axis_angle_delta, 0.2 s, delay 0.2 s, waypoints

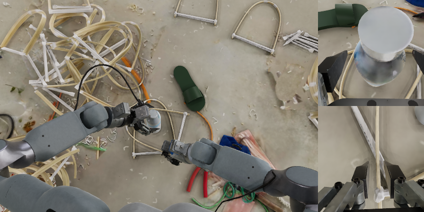R 305 129 28, -2 44 -90, 100 5 0, 21. L 400 211 152, 41 -58 -70, -82 -58 0, 87. Camera 92 79 1454, 26 10 -96, 36 -93 0

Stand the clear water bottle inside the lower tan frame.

right position: 0.2 -0.9 2.0; rotation: 1.00 -0.05 0.05 0.8; gripper: 2.2
left position: -0.9 1.6 1.6; rotation: 0.15 0.24 0.96 0.8; gripper: 8.8
